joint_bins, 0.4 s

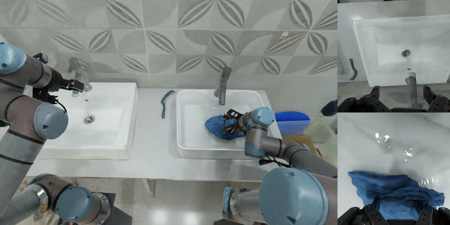R joints 78 -98 145 -154 -79 -30, 416 -276 82, 34 13 -93, -35 94 0, 73. L joints 72 -126 112 -102 -80 -15, 375 439 409, 47 2 -88, 0 100 3, 87. Camera -95 28 970, 56 3 -83, 5 -100 0

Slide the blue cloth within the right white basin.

130 136 130 115 127 137 209 128 128 128 128 128 128 255
